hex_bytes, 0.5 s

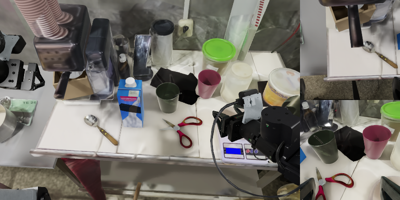R 209 527 360, -36 37 86, 93 7 36, 73. L -357 405 387, 4 87 49, 100 0 -10, 98. Camera 721, -3 79 61, 100 4 0

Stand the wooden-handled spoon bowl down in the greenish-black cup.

7EB93A60D81574678415C800800800800800800000
